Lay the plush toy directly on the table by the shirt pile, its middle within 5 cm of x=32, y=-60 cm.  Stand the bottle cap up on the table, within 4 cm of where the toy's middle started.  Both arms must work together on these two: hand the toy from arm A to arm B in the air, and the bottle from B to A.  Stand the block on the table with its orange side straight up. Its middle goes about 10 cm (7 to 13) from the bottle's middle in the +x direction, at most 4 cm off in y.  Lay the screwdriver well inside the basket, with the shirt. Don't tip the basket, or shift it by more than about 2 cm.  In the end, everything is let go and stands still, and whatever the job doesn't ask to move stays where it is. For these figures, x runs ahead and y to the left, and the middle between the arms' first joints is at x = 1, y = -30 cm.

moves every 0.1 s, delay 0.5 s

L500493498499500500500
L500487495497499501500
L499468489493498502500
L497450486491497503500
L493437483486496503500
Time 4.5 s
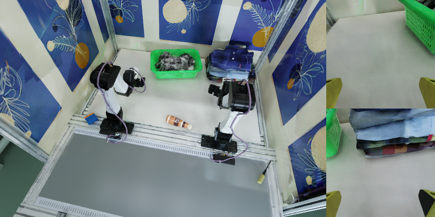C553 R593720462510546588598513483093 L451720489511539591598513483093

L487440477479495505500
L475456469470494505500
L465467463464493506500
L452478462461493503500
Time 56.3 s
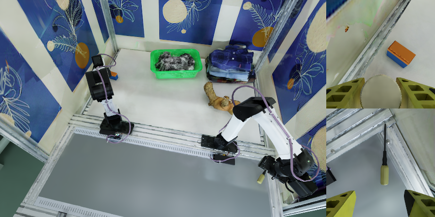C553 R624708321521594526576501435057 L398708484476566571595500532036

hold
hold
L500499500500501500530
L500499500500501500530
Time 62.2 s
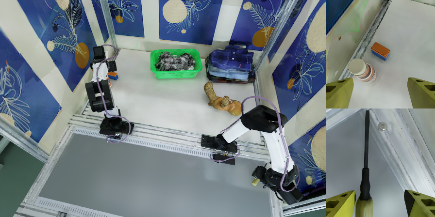C553 R627735318522594525576499435057 L410690478486567572598500519064

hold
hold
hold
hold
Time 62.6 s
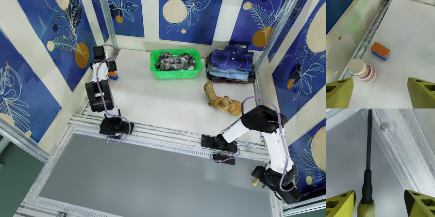C553 R627737320521594526576501435057 L410690478486567572598500519064

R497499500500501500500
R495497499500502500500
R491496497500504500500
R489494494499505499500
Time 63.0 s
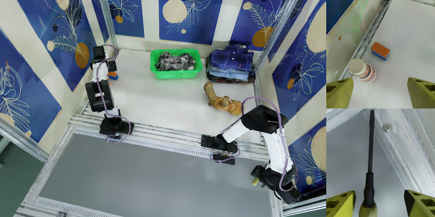C553 R626737320521594526576501435057 L410690478486567572598500519064

R488494494499505499500
R489494494499503499500
R490494494
R489495494
R489495495498500500500
R490496497
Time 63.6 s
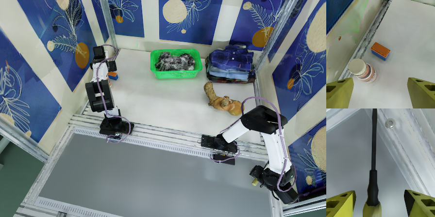C553 R624737319522594526573502432057 L410690478486567572598500519064

R490498497
R491497498
R492497498
R493497498
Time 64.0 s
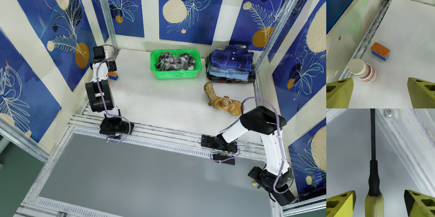C553 R623737318523594526571502430057 L410690478486567572598500519064

R493497498
R493497498
R493497499
R495497499
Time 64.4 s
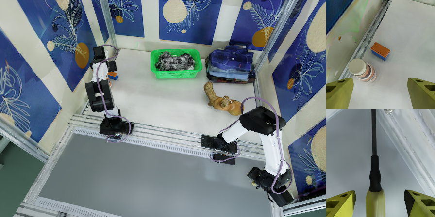C553 R622738318524594526571501430057 L410690478486567572598500519064

R496497500
R499497500
R499498501
R500498501
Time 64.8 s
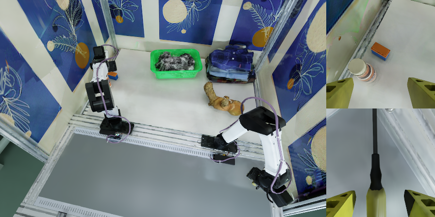C553 R621738317524594525572501430057 L410690478486567572598500519064

hold
hold
hold
hold
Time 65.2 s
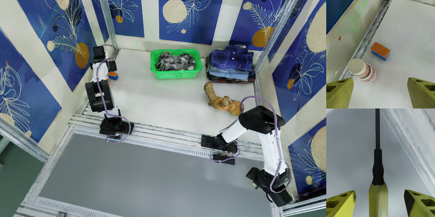C553 R620737317522594524572501431057 L410690478486567572598500519064

R501499499
R501499499500500499460
R501499499500500499460
R501500499500500499462
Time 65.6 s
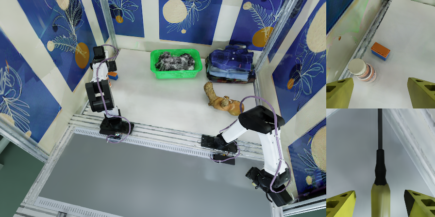C553 R620737317522594525572501431057 L410690478486567572598500519064

R502500499500500499479
R502500499500500499480
R502500499500500499480
R501492500
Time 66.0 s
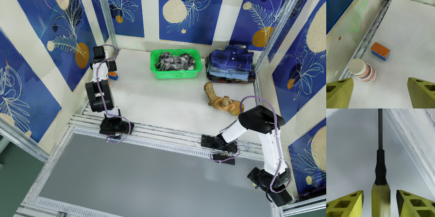C553 R620737317522594525572501431030 L410690478486567572598500519064

R501485501
R503469512500499500490
R506455521499497501490
R510449543499494502490
R513451562501492505490
R510458577503491506490
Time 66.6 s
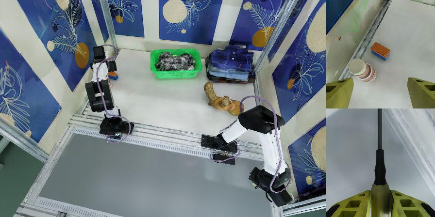C553 R619736318522594525572502431021 L410690478486567572598500519064

R505465582504491508490
R499470583504490508490
R495473582504490508490
R491474580503489507490
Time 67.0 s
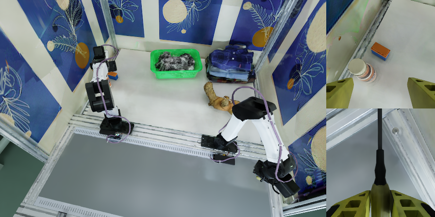C553 R624721327522595521578496438021 L410690478486567572598500519064

R491473578503488506490
R490470576503487504490
R490468574504487502490
R486468574505487502490
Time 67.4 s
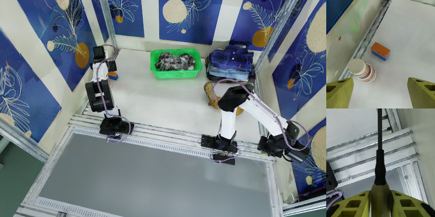C553 R627710350517595525588497453021 L410690478486567573598500519064

R484468575506486502490
R481469576507487502490
R479471577507488503490
R476475578507489504490
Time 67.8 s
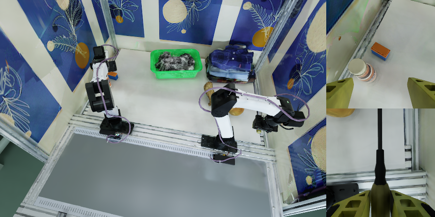C553 R623700380505595530598501480021 L410690478486567573598500519064

R475477579506490504490
R473478581507491502490
R472479584507493501490
R469483586508495499490
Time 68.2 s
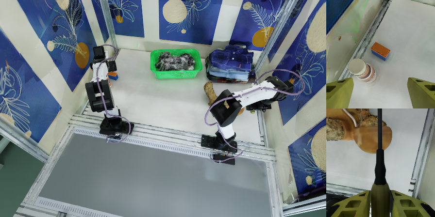C553 R615690404498594534600500506021 L410690478486567573598500519064

R468485588508497498490
R466490588509500496490
R465491589510502495490
R463495589511505494490
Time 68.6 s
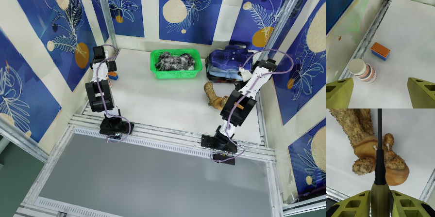C553 R601684426485593534596506527021 L410690478486567573598500519064

R462497591512507494490
R460502593514510493490
R459505594516513493490
R459509596519517492490
